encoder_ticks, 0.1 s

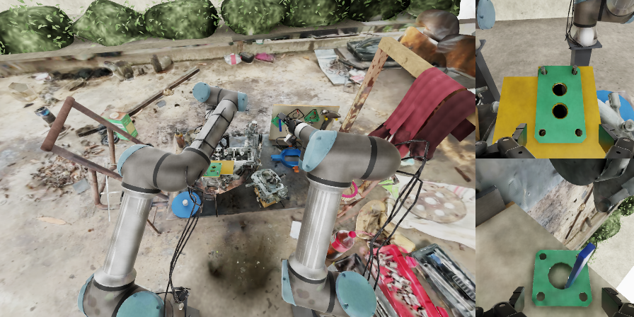R joints 72 -52 103 -207 -60 37, 803 -279 192, 90 24 -36, 10 69 71, 88. L joints 65 -36 35 -41 -105 -12, 582 100 184, -75 8 -66, 12 99 -1, 82. Camera -43 26 924, 63 -4 -77, -8 -100 -2
2871,1457,3225,-303,1364,2469,88,2783,1635,2444,1576,857,1913,82

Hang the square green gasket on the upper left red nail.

2877,1470,3206,-298,1359,2472,87,2783,1635,2444,1576,857,1913,82
